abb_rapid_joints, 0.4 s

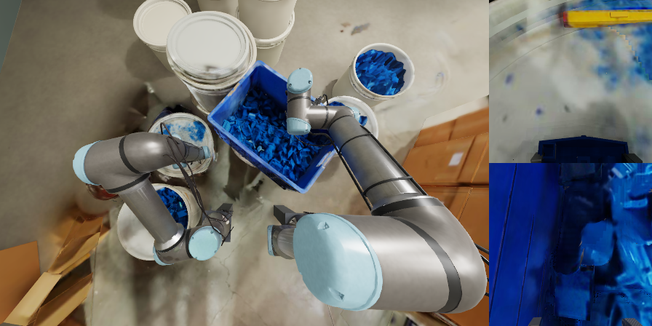R joints 90 -71 104 -130 -109 -59, 601 -188 629, 12 -32 -94, -82 50 -28, 63. L joints 105 -35 115 -176 -62 102, 455 618 311, -3 47 -88, 100 8 0, 61. Camera 248 74 1308, 13 1 -99, 2 -100 -1
T_ROB_R: MoveAbsJ [89.6,-71.1,103.7,-130.3,-108.7,-58.7], vmax, fine, tool0;
T_ROB_R: g_MoveTo 63.4;
T_ROB_L: MoveAbsJ [105.1,-35.0,115.1,-175.7,-62.1,101.6], vmax, fine, tool0;
T_ROB_L: g_MoveTo 60.9;

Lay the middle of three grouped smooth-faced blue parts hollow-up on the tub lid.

T_ROB_R: MoveAbsJ [88.3,-70.9,105.5,-133.4,-107.1,-59.1], vmax, fine, tool0;
T_ROB_R: g_MoveTo 64.0;
T_ROB_L: MoveAbsJ [105.1,-35.2,115.3,-175.7,-62.1,101.6], vmax, fine, tool0;
T_ROB_L: g_MoveTo 75.0;
